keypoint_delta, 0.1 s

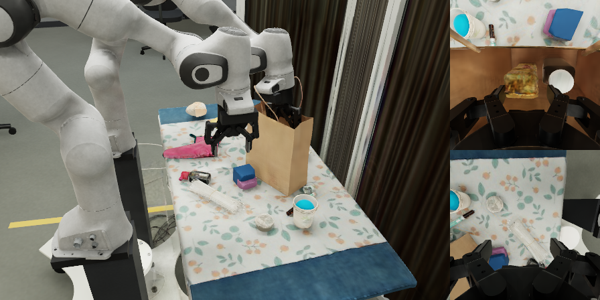R 18 558 849, 0 100 0, -97 0 -24, 85. L 201 622 1071, 15 98 -13, -65 20 73, 62. Camera 818, 0 55 84, 100 0 0

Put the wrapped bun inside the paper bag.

R500500500504500501496500499 L503508498501498498497501506
